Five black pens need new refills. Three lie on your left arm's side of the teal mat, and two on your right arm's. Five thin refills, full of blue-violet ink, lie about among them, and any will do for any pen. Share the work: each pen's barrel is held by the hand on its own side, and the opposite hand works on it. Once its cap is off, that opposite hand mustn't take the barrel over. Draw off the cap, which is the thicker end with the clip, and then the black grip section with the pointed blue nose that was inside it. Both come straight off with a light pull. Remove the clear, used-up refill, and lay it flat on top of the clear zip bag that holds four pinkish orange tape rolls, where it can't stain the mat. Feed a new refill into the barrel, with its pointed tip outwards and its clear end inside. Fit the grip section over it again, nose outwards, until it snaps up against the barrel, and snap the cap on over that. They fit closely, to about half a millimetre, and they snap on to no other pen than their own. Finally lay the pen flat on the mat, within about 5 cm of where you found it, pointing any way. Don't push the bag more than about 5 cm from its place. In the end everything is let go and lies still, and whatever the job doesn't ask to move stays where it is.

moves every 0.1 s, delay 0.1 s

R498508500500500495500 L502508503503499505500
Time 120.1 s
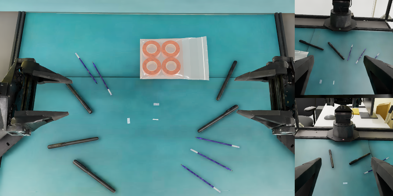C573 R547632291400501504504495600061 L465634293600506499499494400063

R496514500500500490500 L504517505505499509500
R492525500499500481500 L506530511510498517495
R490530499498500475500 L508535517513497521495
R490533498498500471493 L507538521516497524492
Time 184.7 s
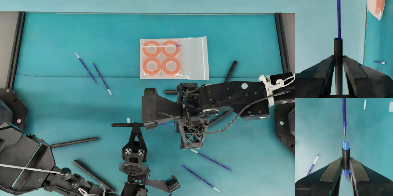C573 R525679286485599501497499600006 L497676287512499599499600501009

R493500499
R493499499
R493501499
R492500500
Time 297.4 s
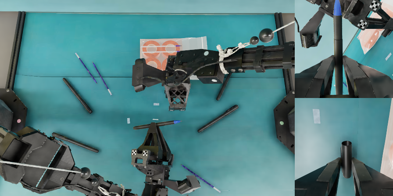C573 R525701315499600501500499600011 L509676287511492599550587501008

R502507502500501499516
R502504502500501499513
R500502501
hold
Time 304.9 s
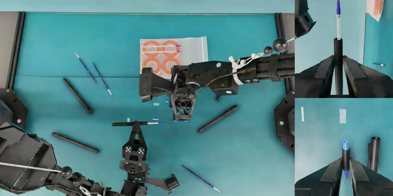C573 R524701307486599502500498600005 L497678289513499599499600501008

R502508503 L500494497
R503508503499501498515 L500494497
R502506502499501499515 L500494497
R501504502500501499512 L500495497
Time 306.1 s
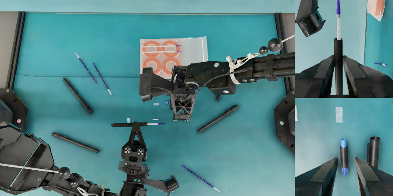C573 R525703308488599501501499600019 L497676288513499599499600501008

R500488501
R499476501
R492456500
R485439498500499502500
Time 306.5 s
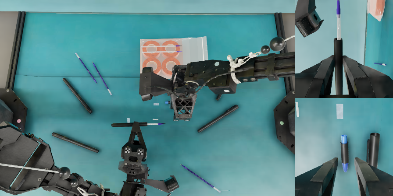C573 R526700308490600501501499600019 L497676288513499599499600501008

R472437490500497502500
R462439483500497502500
R461448466500496502500
R466459454500496500500
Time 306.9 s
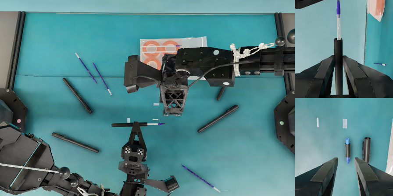C573 R516680306489599501501499600019 L497676288513499599499600501008

R480476448500496500500
R492490447501497500500
R498504464
R499513479
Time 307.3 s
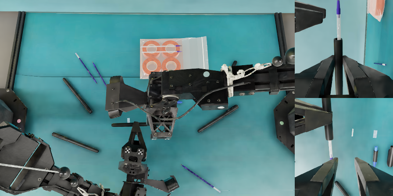C573 R510674290490599501498499600019 L497676288513499599499600501008

R500516493
R501516498
R501510499
R500505499
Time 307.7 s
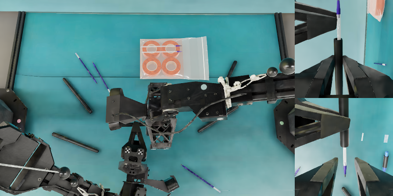C573 R509678287489599501498499600019 L497676288513499599499600501008

R501502498
hold
R501501498
hold
hold
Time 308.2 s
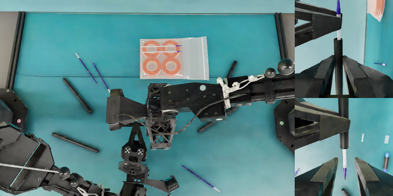C573 R509679287489599501498499600019 L497676288513499599499600501008

hold
hold
hold
hold
hold
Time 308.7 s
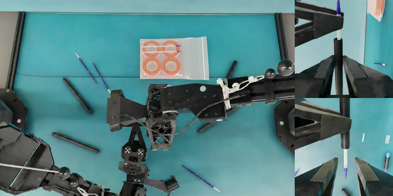C573 R509679286489599501497499600019 L497676288513499599499600501008

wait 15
R501500501500500500492
R501500500499500500492
R500499500499500500483
R500499500500500500487
R500498501
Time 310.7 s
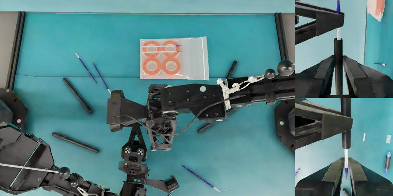C573 R509680286490599501497499600002 L497676288513499599499600501008

hold
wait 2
R512499501
R524499502
R535499502
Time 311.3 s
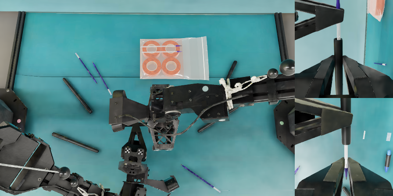C573 R512679286490599501497499600001 L497676288513499599499600501008

R540500502
R542501502
R542501502
R539502507
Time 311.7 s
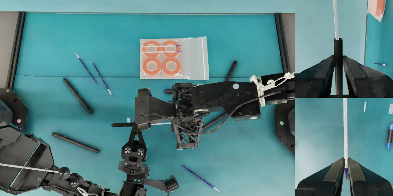C573 R525678286489599501497499600001 L497676288514499599499600501008

R535503513
R516506536
R498508557
R490515573499503498500
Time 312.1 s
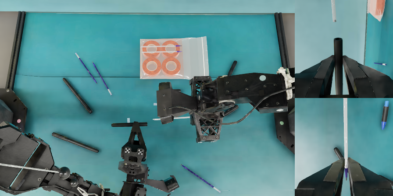C573 R535678293488599501494498600001 L497676288513499599499600501008

R486521577499503498500
R485523577499503499500
R486524577499504499500
R486524575499503499500
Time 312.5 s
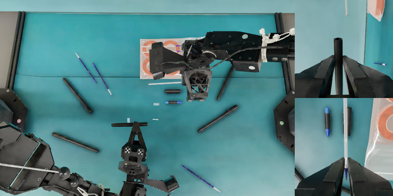C573 R531683319488599501496499600001 L497676288513499599499600501008

R487524574499503499500
R490527554
R494531536
R496529516
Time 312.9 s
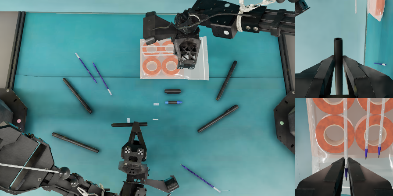C573 R528690342489599501499499600001 L497676288513499599499600501008

R497526507
R498517502
R501513501
R501508501
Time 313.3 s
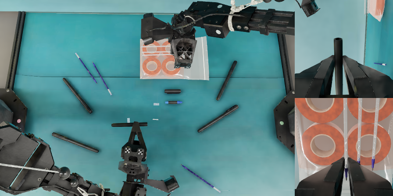C573 R527695344488599501498499600001 L497676288513499599499600501008

R502508501
R502508501499501498514
R502508501499501498511
R502507501499501498507
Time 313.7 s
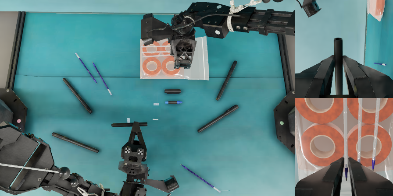C573 R527696344489599501498499600007 L497676288513499599499600501008

R501503501
hold
hold
hold
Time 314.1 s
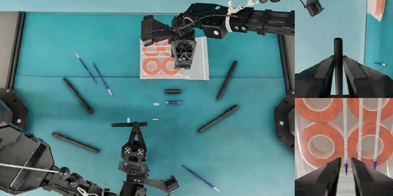C573 R527697344490600500499500600011 L497676288513499599499600501008

hold
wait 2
R500489497500499500505 L487500500
R501478495500499500505 L475501498
R504479475501482501500 L467500497
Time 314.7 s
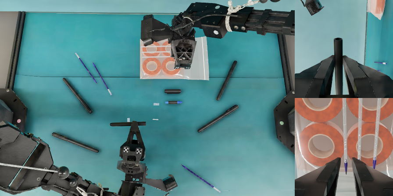C573 R528697344491600500499500600014 L495677288513499599499600501008

R506482457503465502500 L464499496
R508491438503454501500 L471500497
R509496430502451501500 L477500498
R512499430502452500500 L487500499
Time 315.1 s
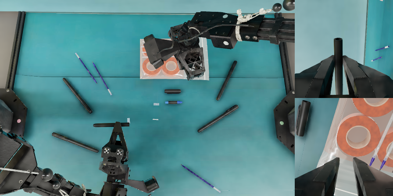C573 R530693331492600498460498592016 L485676288514499599499600501008

R514500431502452500500 L493500499
R514500431502452500500 L497501499
R515501431502451500500 L498501500
R515501432503451500500 L498501500
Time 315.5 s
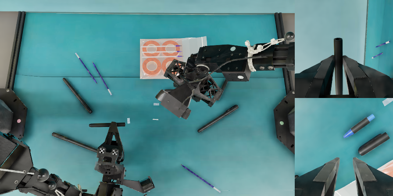C573 R533693309494600496415497553016 L483676288513500599499600501008

R517502433503452499500
R517503432503452499500
R517503433502451499500
R518503433502451499500
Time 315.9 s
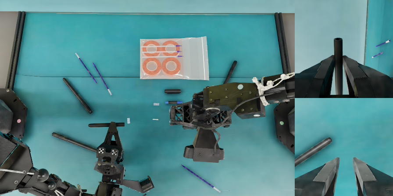C573 R537694287497600496400497496016 L482676288513499599499600501008

R518503434502451499500
R519504435503452498500
R519505436503452498500
R515507448503461498500
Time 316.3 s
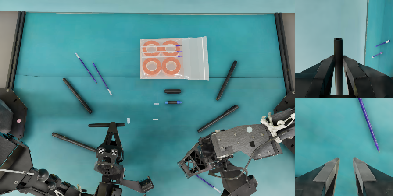C573 R540694264499600498419498441016 L482676288513499599499600501008

R512509461502470498500
R507512479501484498500
R505515490501492499500
R504512496501497499500
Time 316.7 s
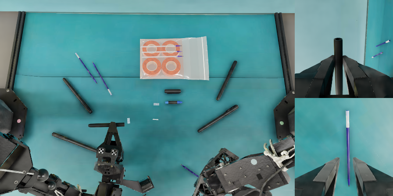C573 R542696252500600499441500419016 L482676288513499599499600501008

R505508497
R506506498
R506505498
R507505499
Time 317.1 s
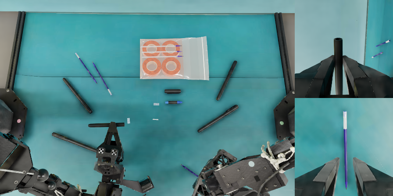C573 R542698252500600500442499419016 L482676288513499599499600501008

R506504498
R506503499
R505503501
R503502501
hold
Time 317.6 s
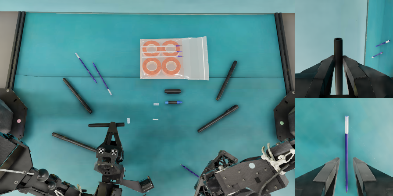C573 R543699251501600500443500418016 L482676288513499599499600501008

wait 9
R500504500
R498507499500502500500
R498509499
R499506500
R499506499
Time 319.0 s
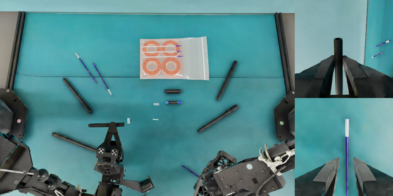C573 R543701251501600500443501418016 L482676288513499599499600501008

R499507500
R500508499
R500506499
R500503500
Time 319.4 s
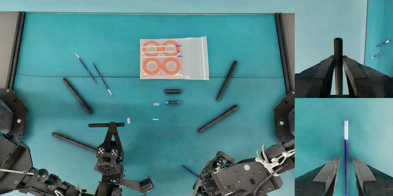C573 R543703251501600500443501418016 L482676288513499599499600501008

hold
hold
R500501500500501500484
R501502500500501500484
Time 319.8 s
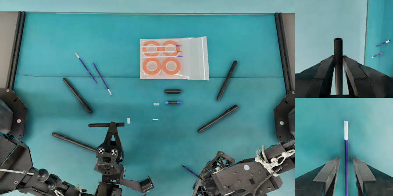C573 R543703251501600500443501418011 L482676288513499599499600501008

R501501500500501500494
hold
hold
hold
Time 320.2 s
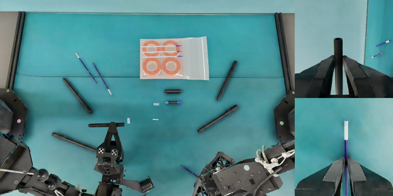C573 R543703251501600500443500418002 L482676288513499599499600501008

R501489501
R500476501
R497468506500513500499
R491464510499524502499
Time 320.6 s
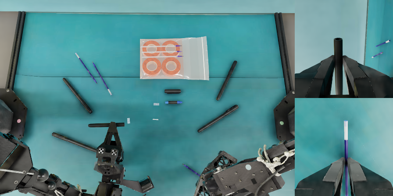C573 R544701252503600501441503419002 L482676288513499599499600501008

R487470516499536503499
R484475520500543503499
R484480521500547503499
R484481521500547503499
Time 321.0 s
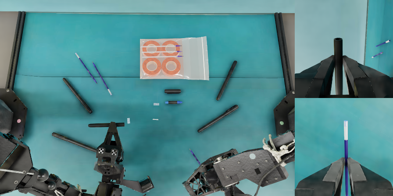C573 R543694257503600501412504453002 L482676288513499599499600501008

R483482522500547503499
R483482523500547503499
R483482522500547504499
R483481522500547504499
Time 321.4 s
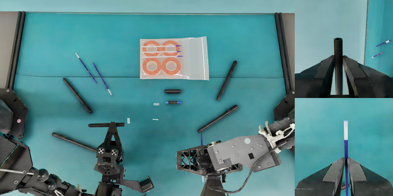C573 R540691264504600502401504511002 L482676288513499599499600501008

R483481522500547504499
R483481523500546504499
R483481522500546504499
R483480524500547504499
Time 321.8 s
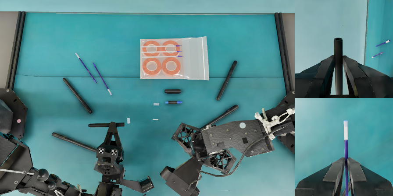C573 R538688271504600502424502564002 L482676288513499599499600501008

R483480523500547504499
R483481523501547503499
R477480524501541504499 L512500500
R473479525501536503499 L524501500
